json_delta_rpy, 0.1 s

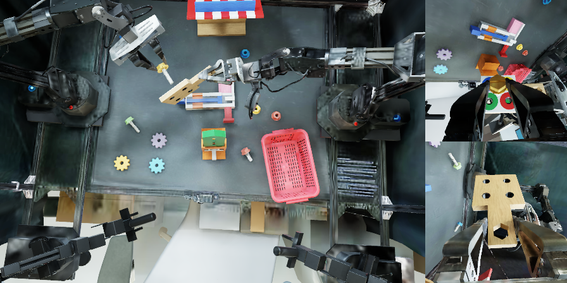R 4 20 275, -18 94 -28, -24 23 94, 38. L 35 147 272, -16 -46 -87, 53 -79 31, 24. Camera -311 -21 1048, 18 1 -98, 6 -100 0

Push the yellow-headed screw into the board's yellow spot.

{"right": {"position": {"x": 0.0, "y": -0.5, "z": -1.3}, "grip": 0.35}, "left": {"position": {"x": 0.1, "y": 0.2, "z": 0.4}, "grip": 0.21}}
